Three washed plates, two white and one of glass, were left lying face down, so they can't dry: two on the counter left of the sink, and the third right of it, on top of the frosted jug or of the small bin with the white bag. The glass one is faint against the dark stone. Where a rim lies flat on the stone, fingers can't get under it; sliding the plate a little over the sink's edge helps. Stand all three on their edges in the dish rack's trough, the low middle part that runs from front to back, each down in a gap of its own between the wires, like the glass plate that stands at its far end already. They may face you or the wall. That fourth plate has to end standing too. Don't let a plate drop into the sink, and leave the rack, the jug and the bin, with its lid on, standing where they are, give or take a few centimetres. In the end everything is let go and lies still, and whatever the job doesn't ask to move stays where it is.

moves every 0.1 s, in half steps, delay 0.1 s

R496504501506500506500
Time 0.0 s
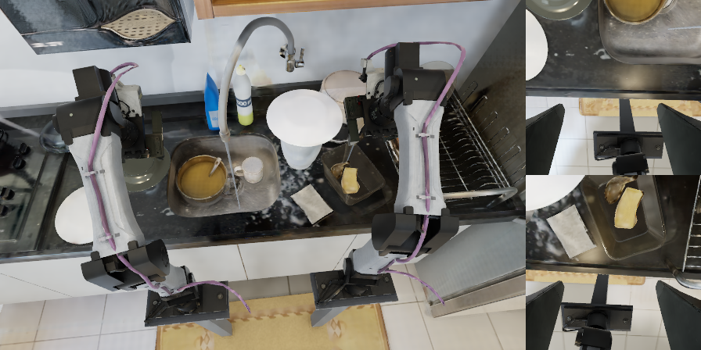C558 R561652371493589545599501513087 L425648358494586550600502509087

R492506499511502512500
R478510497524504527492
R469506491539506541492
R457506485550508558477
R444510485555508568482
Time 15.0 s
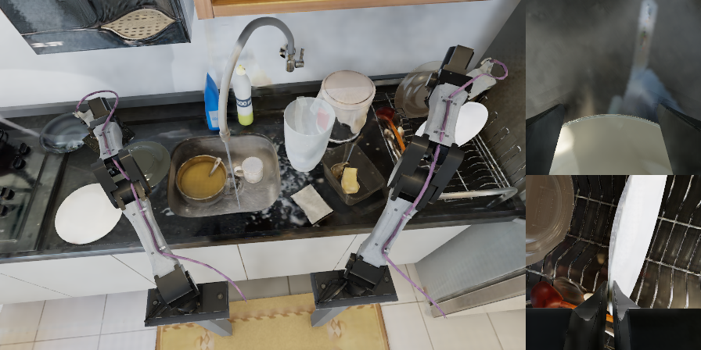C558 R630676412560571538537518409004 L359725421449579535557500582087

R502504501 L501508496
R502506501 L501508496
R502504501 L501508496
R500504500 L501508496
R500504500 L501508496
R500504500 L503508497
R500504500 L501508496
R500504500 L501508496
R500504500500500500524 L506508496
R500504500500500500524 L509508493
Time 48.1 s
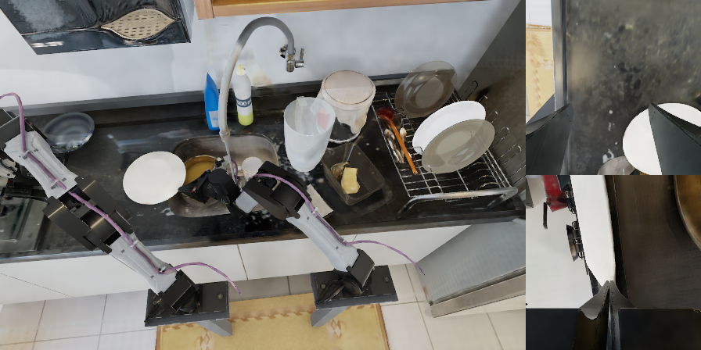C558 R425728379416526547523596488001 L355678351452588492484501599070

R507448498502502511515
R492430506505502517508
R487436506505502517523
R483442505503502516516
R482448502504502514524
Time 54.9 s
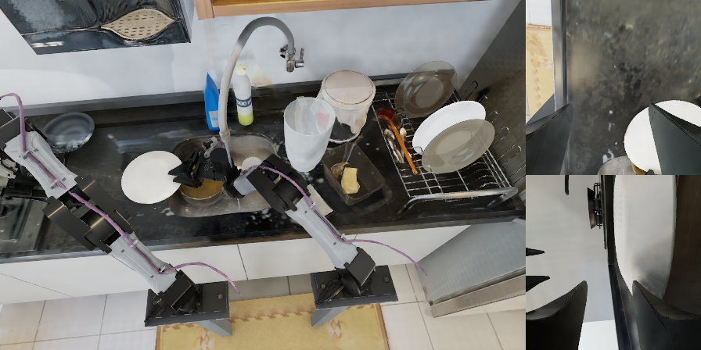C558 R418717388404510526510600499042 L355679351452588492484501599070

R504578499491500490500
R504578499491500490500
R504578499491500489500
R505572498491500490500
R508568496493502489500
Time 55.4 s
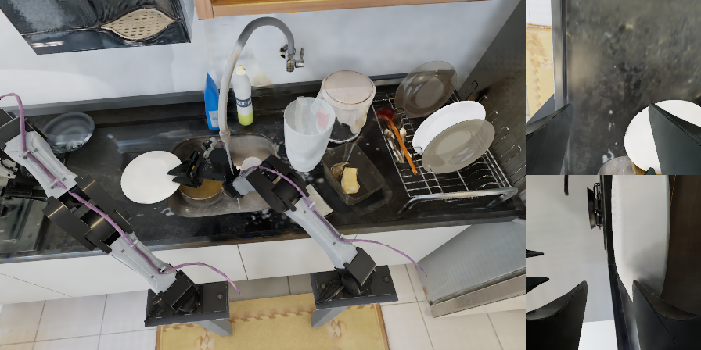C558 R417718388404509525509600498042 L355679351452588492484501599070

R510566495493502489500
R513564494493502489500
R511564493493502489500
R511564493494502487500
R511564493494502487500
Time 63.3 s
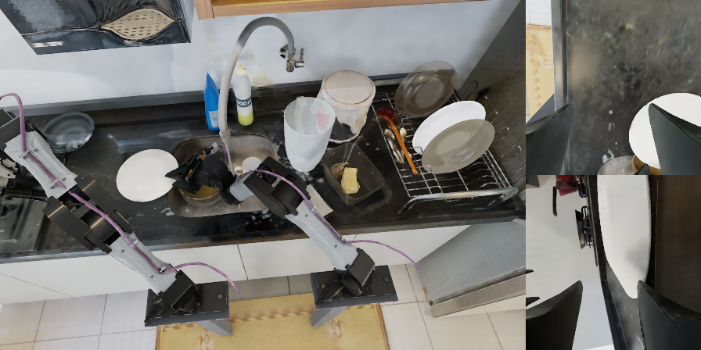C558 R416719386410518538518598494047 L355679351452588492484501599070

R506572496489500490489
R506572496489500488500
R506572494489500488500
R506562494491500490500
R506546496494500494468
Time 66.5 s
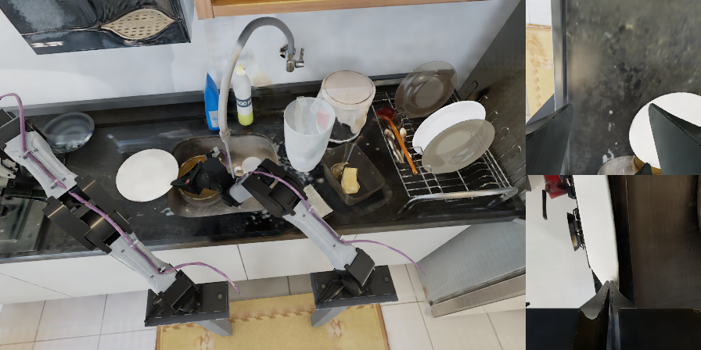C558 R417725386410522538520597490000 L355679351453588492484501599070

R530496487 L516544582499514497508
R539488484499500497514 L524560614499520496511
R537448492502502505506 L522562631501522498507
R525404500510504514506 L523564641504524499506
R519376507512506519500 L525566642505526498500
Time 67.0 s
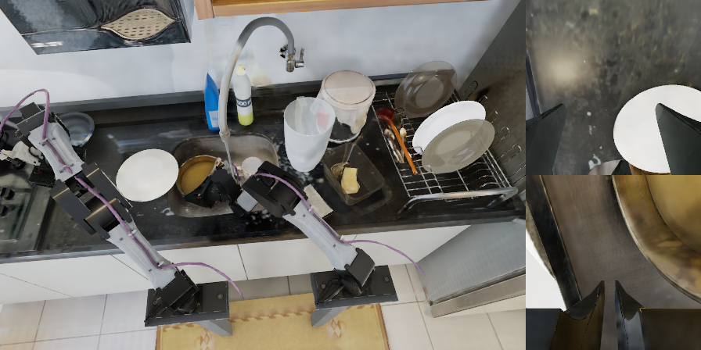C558 R425740379414536535532593484009 L357690366455589494494504600084

R515366512514508522509 L522572632505526498500
R515372512512510519508 L522576626506526496500
R509372516514510522513 L519576604506526496500
R503368522516510522509 L515574590506524496500
R495370526517508525516 L512566563503520497500
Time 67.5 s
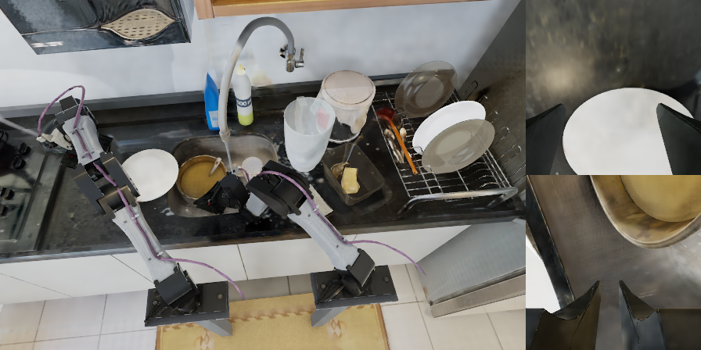C558 R435742374417541537536591481016 L361708391456590502510503599086

R492384523514508522511 L506560549505516498500
R486398516512506521518 L506550532503512497500
R485406514511504518512 L509548518501508496500
R483410513511504518516 L513550506498508495500
R483412513509504518509 L516550501496506494500
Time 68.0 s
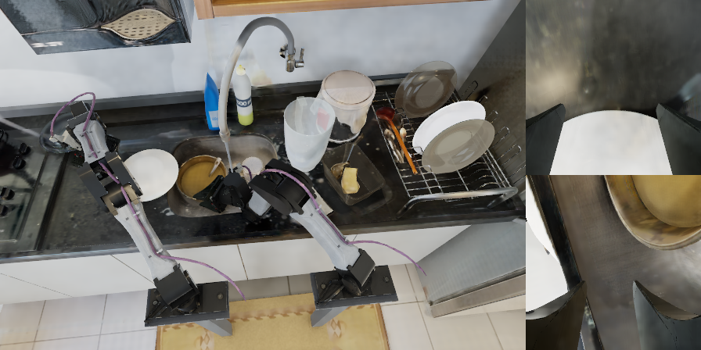C558 R437738376417537541533593483045 L359721399456589508516500599086

R483414511509504518508 L516538501496506494500
R483416511509502518500 L514528503497506497500
R483416511509502518500 L513520505499506497500
R483416511509504518500 L513516505497506497500
R483416511509502518500 L513508505499504497500
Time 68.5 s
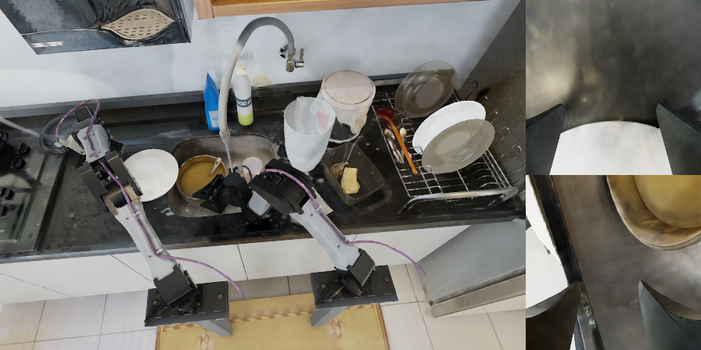C558 R437738376417537541533593483054 L360726399457590507517501599086

R483418511507502515500 L513508505499504497500
R484422509506502515500 L513508505499504497500
R484428509506502515500 L513508505499504497500
R484442509506502513500 L513508505499504497500
R490460511505500510500 L513508505499504497500
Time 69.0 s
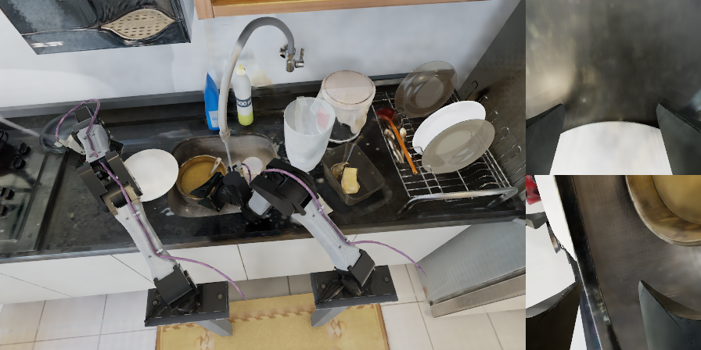C558 R436733376416534542530594484054 L360726399457590507517500599086

R495476513502502505500 L513508505
R498484512 L512508502
R499486510 L511508499
R497488508 L509508499
R496492505 L509508499
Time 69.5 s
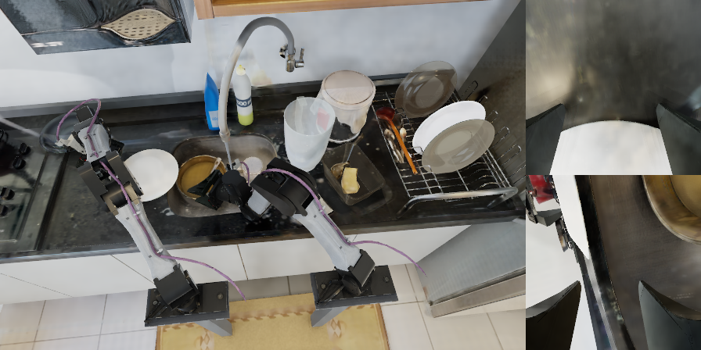C558 R435729376415530543527595485054 L360726400456590508518500598086

R497496503 L507508498
R497496503 L507506498
R497496503 L508508496
L507506498
L508506496
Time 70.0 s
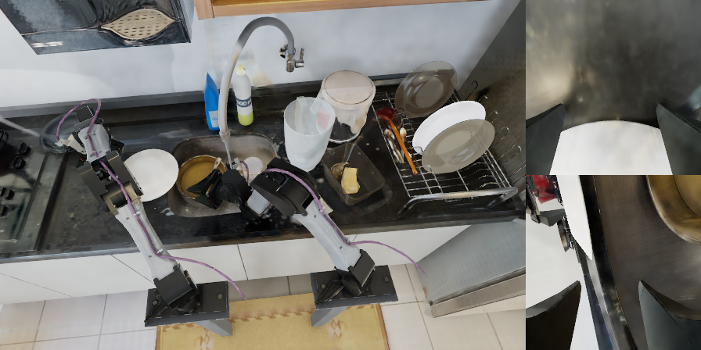C558 R434728376415529543526596486054 L360726400456590508518500598086

L507506498
L505506498
L505506498
L505506498
L505506498
L510506497
L514508496
L522508497
L529508495
L537510496
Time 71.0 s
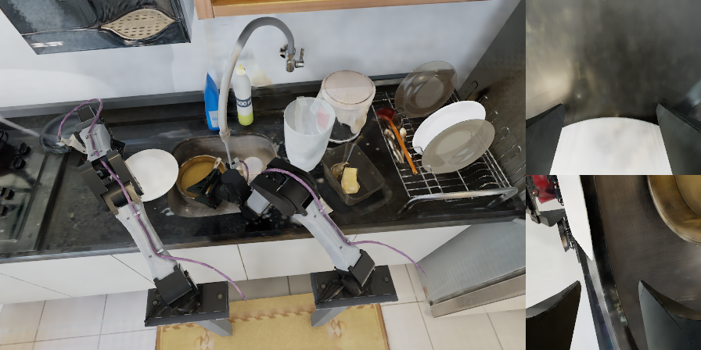C558 R434728376415530543526596486054 L361726400456589508518500598086

L544510496
L546512497
L547512497
L549512500
L551512501498498495500
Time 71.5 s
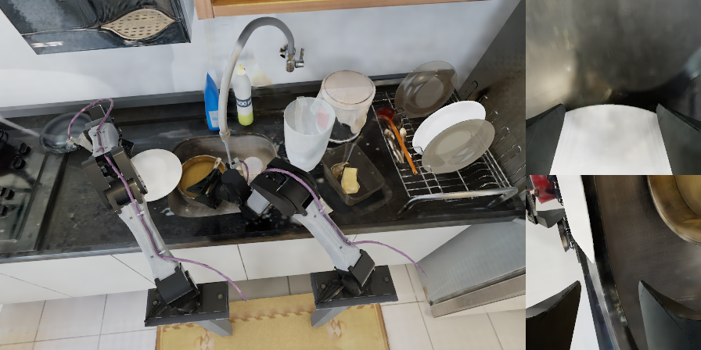C558 R434728376415530543526596486054 L369726400455589508520501598086

L546512501498498495500
L542512502498498493500
L525510502500498494500
L511506504500496494500
L498490506500496494500
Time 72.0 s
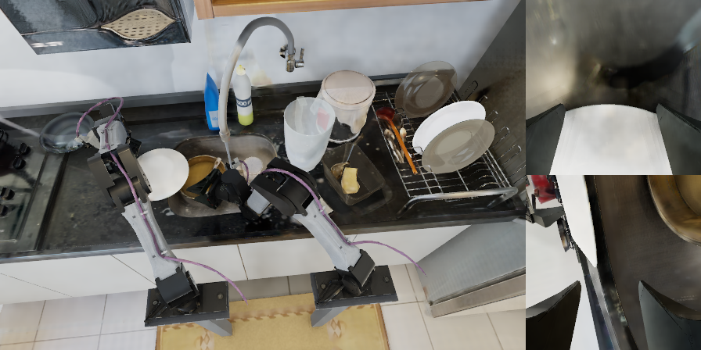C558 R434728376415530543526596486054 L374725402455589508520501598086

L488474511500496494500
L479444518
L471414522508496503500
L469390521513496506500
L466378524518496510500
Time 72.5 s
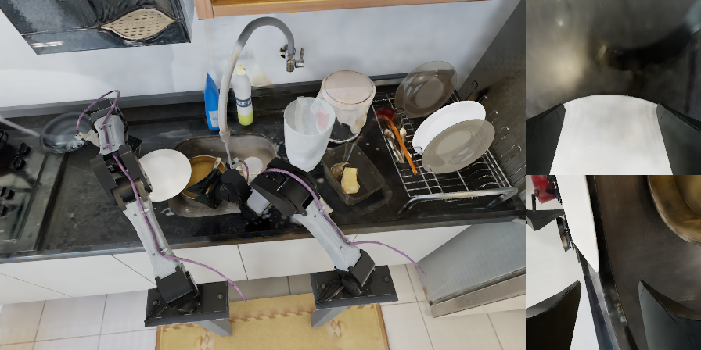C558 R434728376415530543526596486054 L377721400462592502522507597086

L469398517516494510500
L469424515514494509500
L473454510510494508500
L474470508510494508500
L475474506510494508500
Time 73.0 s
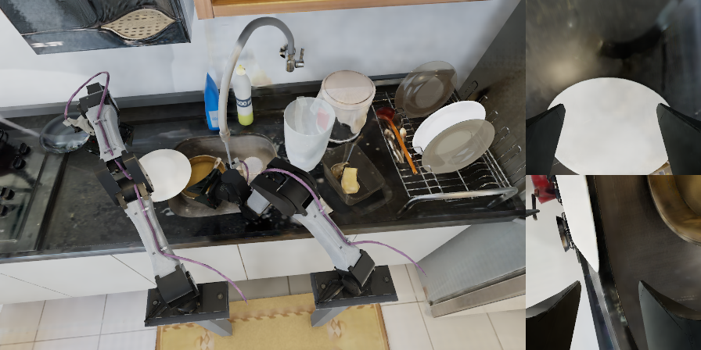C558 R434728376415530543526596486054 L376708402461592505522504597086

L475472504510494508500
L475472504508494507500
L476470502508494507500
L475470504510494508500
L483482500507494505500
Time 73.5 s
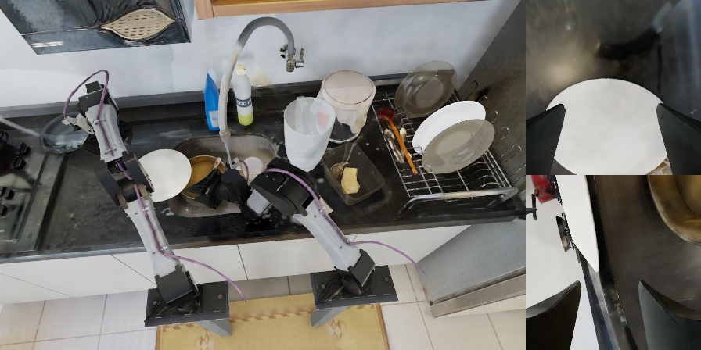C558 R434728376415530543526596486054 L375707404460591507522503598086

L487486495503494503500
L489482494503494503500
L491482495
L494482500
L498484499
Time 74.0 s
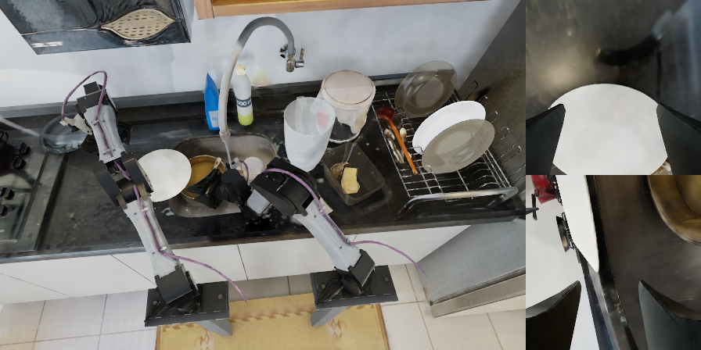C558 R434728376415530543526596486054 L374707403459591506520502598086

L497484501
L500486500
L500492500
hold
L501504498
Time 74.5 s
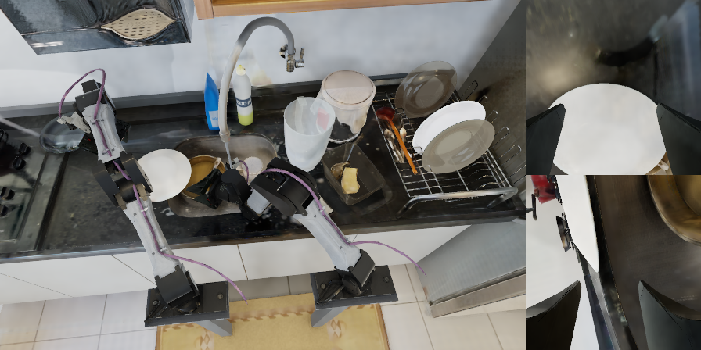C558 R434728376415530543526596486054 L373704403458590508519500598086

L500506500
L500504500
hold
hold
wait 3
L500506500
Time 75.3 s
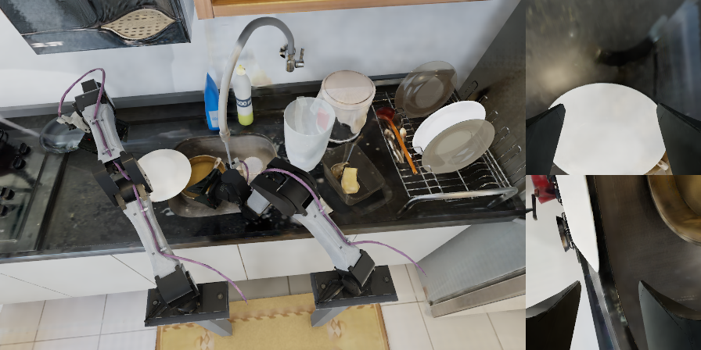C558 R434728376415530543526596486054 L373704403458590508519500598086

L502508501
L501508498
R497500501 L497504490
R496500505 L494500481498498499500
R490500509501500503500 L487484453497492501500
R487502512 L478454435501488503500
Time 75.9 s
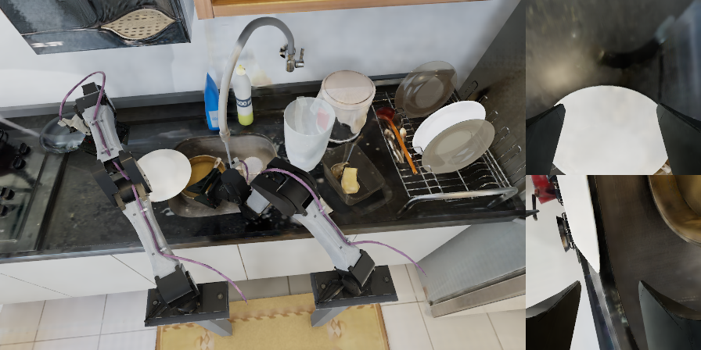C558 R433727377415529543526596486054 L373707401459591505518503598086

R482508515 L468422410504482506500
R481520517500498500500 L459410393506478508500
R481530519 L454414376505476510500
R483546518497500497500 L454422370503474510500
R488562517494500494500 L455426368501474509500
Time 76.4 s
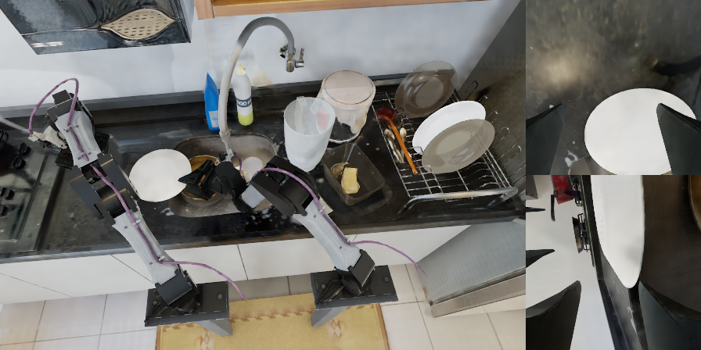C558 R428719382413522544520598491054 L365695381457590500505502600086

R488566515494500494500 L457430369499474508500
R487560514493500495500 L465438382498478506500
R486554516493500495500 L473446393496482505500
R489552513494500494500 L484462423497490503500
R492552510494500494500 L492474442497494503500
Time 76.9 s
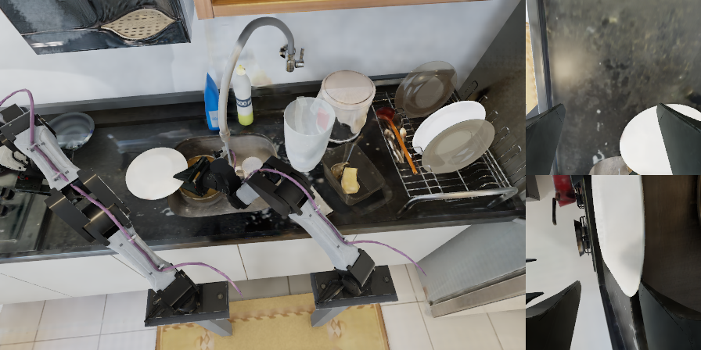C558 R423720385413521544519598492054 L355682357453588492485501599086

R495552507494500494500 L501486466
R499554504494500494500 L508492482
R503556499494500494500 L510494489
R505558498492500493500 L510494491
R508560496492500493500 L510494491
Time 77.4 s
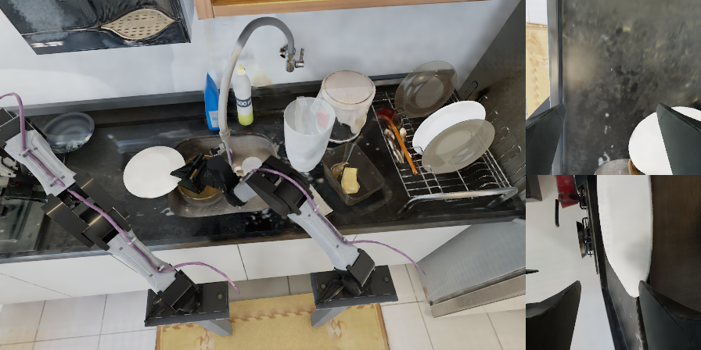C558 R421719387413520544518598492054 L353680352453588491483501598086

R508562496492500493500 L510494491
R508562496493500491500 L509494493
R508558494493500491500 L506494496
R511558493494500492500
R511556493495500490500
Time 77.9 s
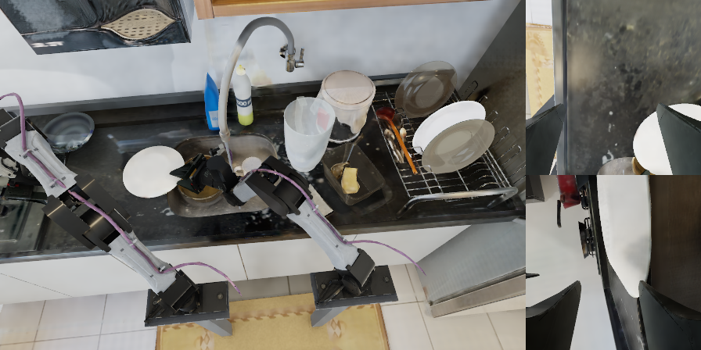C558 R420719388412519544517598491054 L354679351453588490483502599086

R511554493493500489500
R511550493496500488500
R511548493496500488500
R511548493496500488500
R511546493498500489500
R511548493496500488500
R511548493496500488500
R511548493496500488500
R511548493496500488500
R511548493496500488500
R511548493498500489500
R511548493496500488500
R500500500500500500500
hold
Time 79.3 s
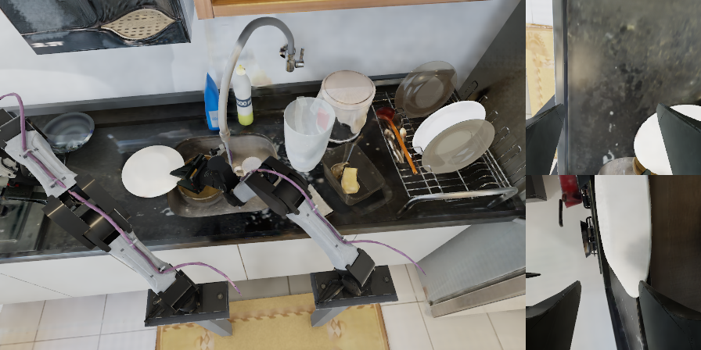C558 R420719388412518544515598491054 L354679351453588490484502599086

R500506500
R503508499
R503508499
R503508499
R503508499
R503508499
R503508499
R503508499
R503508499
R503508499
R503506499
R503506499
R503506499
R503502499
R505498498
R515492494
R522486493499500497500
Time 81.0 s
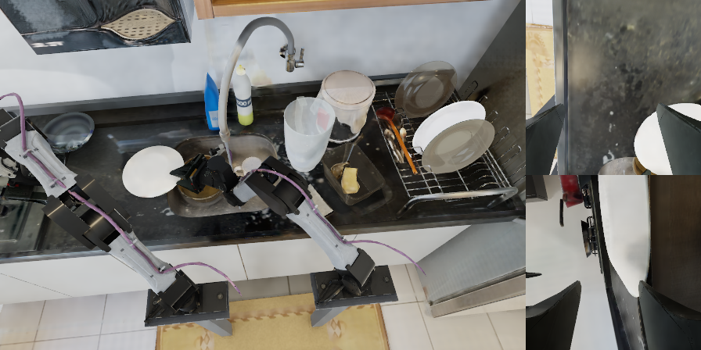C558 R420719388412518544515598491054 L354679351453588490484502599086

R529482491499500496500
R521436501507500505500
R513414506511500510500
R503398510514498513500
R491390514517498519510
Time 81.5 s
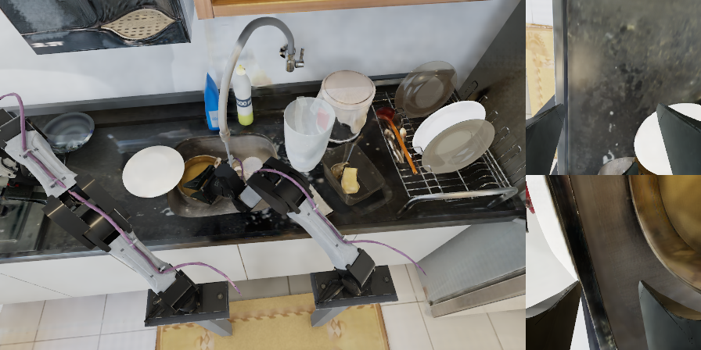C558 R429735383416534542529594482054 L354679351453588490484502599086

R484394516516498520510
R482410515514498520516
R480424514515498518511
R480434514513498517515
R480448514512498515509
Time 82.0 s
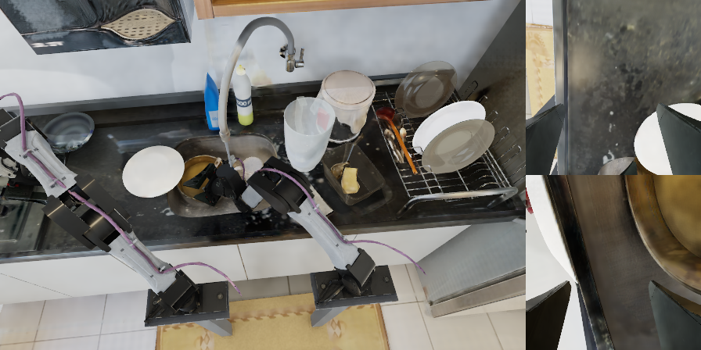C558 R430735384416534542529594483075 L354679351453588490484502599086

R480452514510498514508
R480450514511498517500
R477432517512498519500
R474424519512498519500
R476424519513498517500
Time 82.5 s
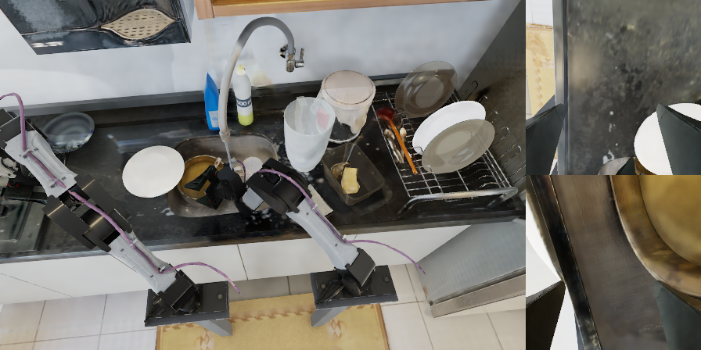C558 R431739383416535542531594482084 L354679351453588490484502599086

R476424519513498517500
R474424519513498517500
R476424519513498517500
R479430518511498517500
R485444512508500513500
R489456507506500508500
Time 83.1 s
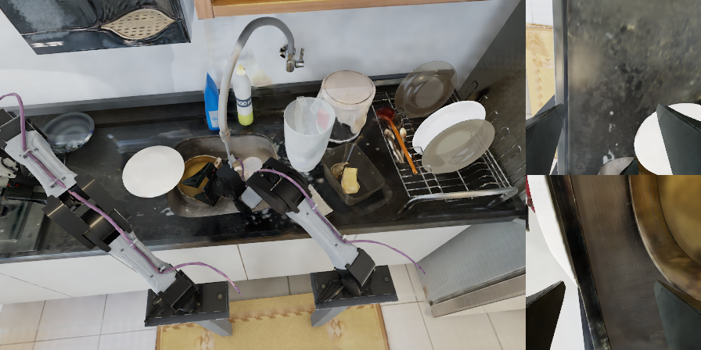C558 R429735385415530543527595486084 L354679351453588490484502599086

R490466503502498507500
R491468501502498505500
R493470502
R495476502
R497488501
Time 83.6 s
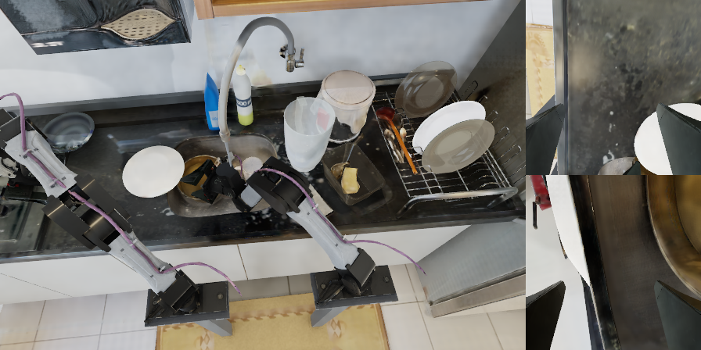C558 R428731386414527543524596488084 L354679351453588490484502599086

hold
R501506498
R503506499
R501506498
R501506498
R501504498
R501504498
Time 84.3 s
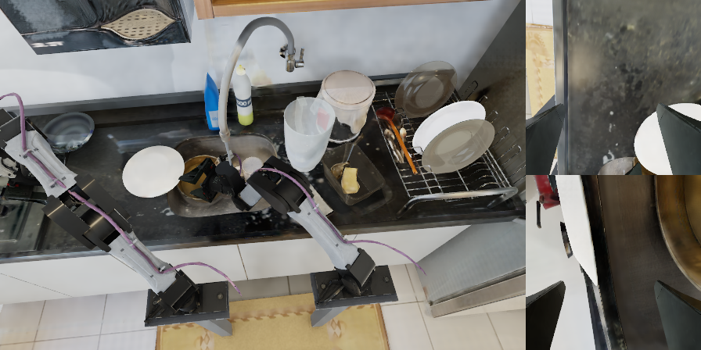C558 R428729386414526543524597488084 L354679351453588490484502599086

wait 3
R500504500
R497504501
R490504505
R485502507
R479502512501500503500
R478512509
R478524509
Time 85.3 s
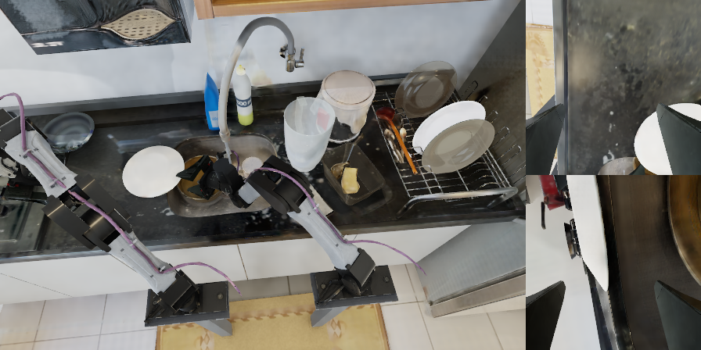C558 R425726388413524544522597490084 L354679351453588490484502599086

R478540507
R481552506495502496500
R482558502494502494500
R483558500494500494500
R481550500496500494500
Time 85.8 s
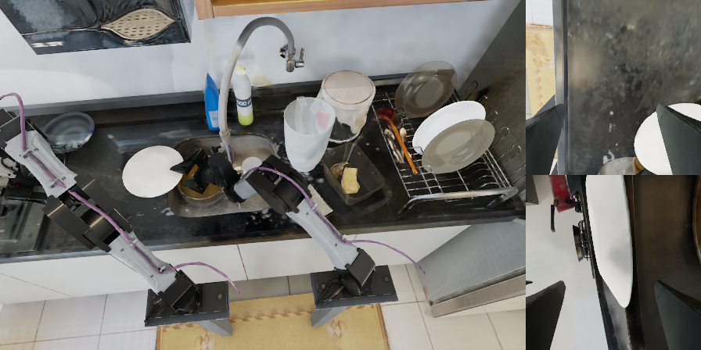C558 R421723392413521544519598491084 L354679351453588490484502599086

R482544498496502494493
R485544495494502494493
R489548494494502494493
R493550495496502492500
R497554497496502492500
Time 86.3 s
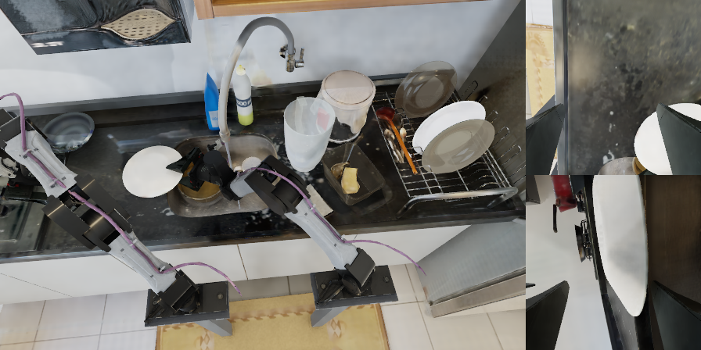C558 R417721393412521543519598491077 L354679351453588490484502599086

R499558496494502492500
R500558494494502492500
R500558494494502492500
R500558494496502492500
R502552494496502492500
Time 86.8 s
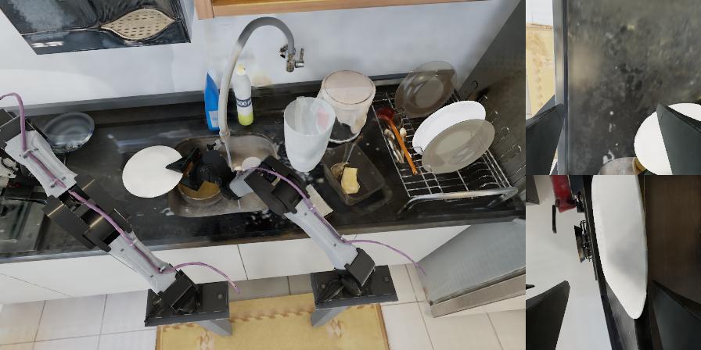C558 R417722393413522543519598490076 L354679351453588490484502599086

R501532496
R500508500
R499496502
R499496502
R500496500
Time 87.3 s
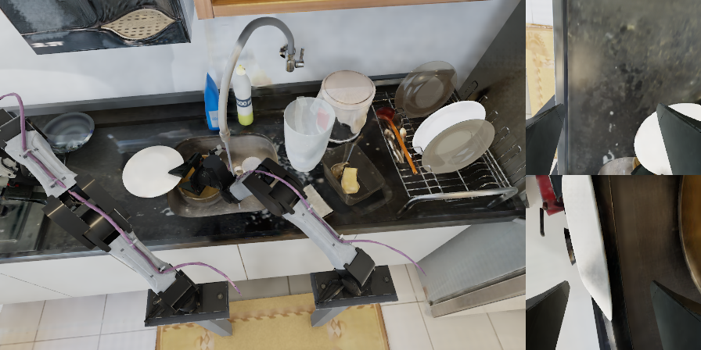C558 R417728392414525544522597488076 L354679351453588490484502599086

R498496499
R498496499
R500496500
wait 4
R500494500500500500482
R500492500499500502482
R500492500499500502472
R500490500499500502482
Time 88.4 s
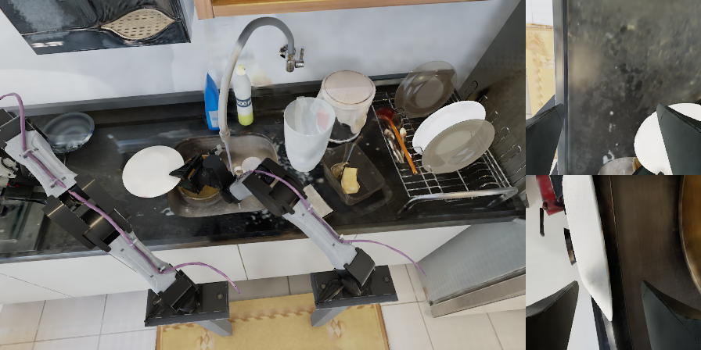C558 R417728392414525544522597488059 L354679351453588490484502599086

R500490500499500502475
R500490500499500502485
R500490500500500500491
hold
R503496499
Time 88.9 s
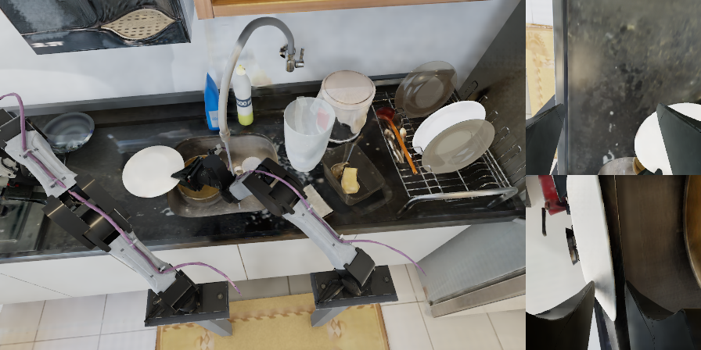C558 R417727392413524544522597489027 L354679351453588490484502599086

R501496498
R501496498500500500473
R501496498500500500473
R503508499499500497483
R503512497497500497483
R503512497499500497483
